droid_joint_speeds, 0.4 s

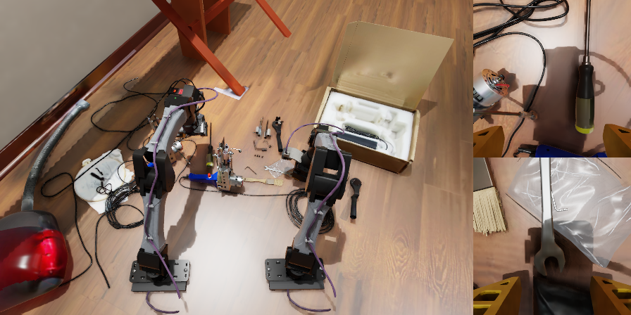R joints -16 120 85 -56 -20 -87, 383 -283 38, 8 34 -94, 94 -33 -4, 45. L joints -12 131 129 -73 -4 -14, 494 137 154, 28 2 -96, 4 -100 -1, 65. Camera -180 -48 981, 56 1 -83, -1 -100 -2

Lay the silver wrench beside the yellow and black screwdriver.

[0.04, -0.01, -0.08, 0.07, 0.00, 0.00, 0.51, 0.00, 0.00, 0.00, 0.00, 0.00, 0.00, 0.30]
